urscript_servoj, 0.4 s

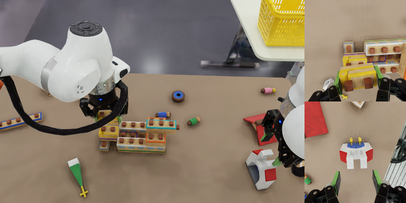R joints 24 -36 -13 -153 -8 117 97, 345 -340 164, -1 1 -100, -98 -20 1, 68. L joints -18 1 -13 -124 1 127 -37, 461 129 114, 0 0 -100, 10 -99 0, 64. Camera 12 -32 778, 62 3 -78, 4 -100 0
servoj([0.4223, -0.6307, -0.2213, -2.6671, -0.1355, 2.0499, 1.7010]) # right
rq_move(57) # right
servoj([-0.3200, 0.0227, -0.2252, -2.1685, 0.0168, 2.2131, -0.6376]) # left
rq_move(69) # left

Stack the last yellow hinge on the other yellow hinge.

servoj([0.4168, -0.6349, -0.2235, -2.6840, -0.1442, 2.0683, 1.6982]) # right
rq_move(55) # right
servoj([-0.3190, 0.0168, -0.2273, -2.2019, 0.0116, 2.2343, -0.5359]) # left
rq_move(187) # left
